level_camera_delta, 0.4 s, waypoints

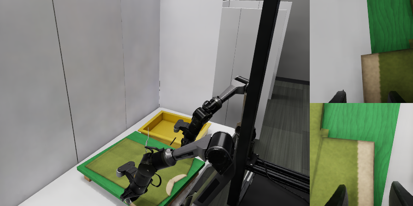R 145 735 1031, -30 93 22, 45 -6 89, 29. L -87 745 706, -31 93 20, 69 7 72, 29. Camera 866, 0 43 90, 100 0 0

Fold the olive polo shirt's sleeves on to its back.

R495525503501502498501 L497522503500501499501
